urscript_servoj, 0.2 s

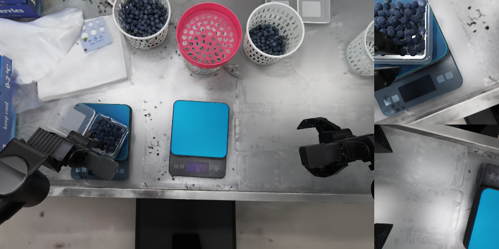R joints 5 -64 17 -116 20 16 71, 322 -318 132, 2 18 -98, 98 19 6, 103. L joints -16 65 -51 -116 -33 20 -68, 304 296 72, 0 0 -100, -90 43 0, 20. Camera 297 23 878, 11 -1 -99, 2 -100 2
servoj([0.0820, -1.1255, 0.3015, -2.0314, 0.3537, 0.2875, 1.2449]) # right
rq_move(0) # right
servoj([-0.2873, 1.1419, -0.8963, -2.0189, -0.5784, 0.3529, -1.1916]) # left
rq_move(205) # left

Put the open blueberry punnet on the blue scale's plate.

rq_move(1) # right
servoj([-0.2917, 1.1332, -0.8987, -2.0122, -0.5829, 0.3538, -1.1962]) # left
rq_move(255) # left
